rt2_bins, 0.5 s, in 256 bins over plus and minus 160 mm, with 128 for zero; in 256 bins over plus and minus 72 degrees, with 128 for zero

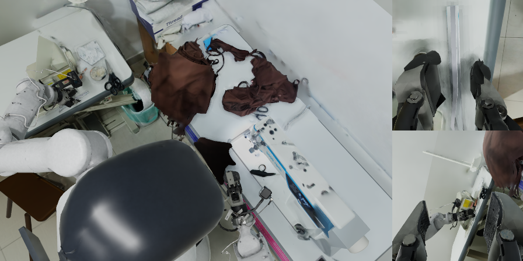R 339 12 182, 36 92 16, 30 5 -95, 58. L 6 712 17, 42 17 -89, 2 -98 -17, 28. Camera 128 -78 1167, 20 28 -94, 82 -58 0

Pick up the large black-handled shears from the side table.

0 128 128 128 128 128 128 131 132 127 163 128 127 131 192
